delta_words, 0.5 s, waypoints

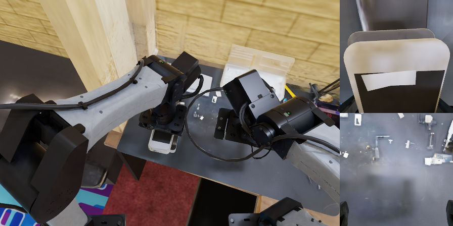R 178 576 219, 10 93 35, 97 -2 -23, 98. L -16 636 249, 0 100 0, 97 0 -25, 60. Camera 703, 0 91 42, 100 0 0

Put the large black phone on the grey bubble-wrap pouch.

R left 10 down 1 away 5 tipaway 0 L left 16 up 13 near 164 cw 6 close 40
